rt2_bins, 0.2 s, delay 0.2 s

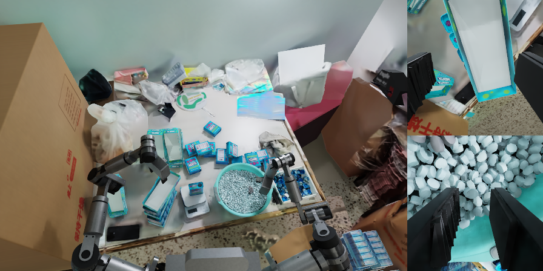R 419 -322 110, 1 0 -100, 90 -43 1, 26. L 405 223 339, 0 0 -100, -71 -71 0, 72. Camera -106 41 1398, 57 -3 -82, -3 -100 1

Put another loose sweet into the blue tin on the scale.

0 128 131 122 128 128 128 166 128 128 128 128 128 128 0
